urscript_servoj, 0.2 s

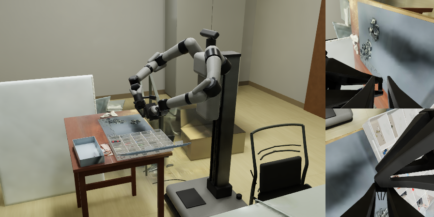R joints -50 43 -61 -90 -21 -41 -50, 414 -29 121, -10 56 -83, 36 79 49, 14. L joints -45 48 -68 -102 -50 -30 -8, 393 -14 123, 14 -81 -57, -10 57 -82, 16. Camera 911 1702 823, -32 -88 -34, -94 34 0
servoj([-0.8687, 0.7527, -1.0576, -1.5746, -0.3745, -0.7084, -0.8663]) # right
rq_move(216) # right
servoj([-0.7893, 0.8447, -1.1860, -1.7823, -0.8647, -0.5187, -0.1479]) # left
rq_move(210) # left

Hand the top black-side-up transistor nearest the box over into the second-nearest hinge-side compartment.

servoj([-0.8687, 0.7528, -1.0576, -1.5745, -0.3747, -0.7064, -0.8663]) # right
rq_move(232) # right
servoj([-0.7844, 0.8332, -1.1844, -1.7745, -0.8662, -0.5164, -0.1493]) # left
rq_move(209) # left
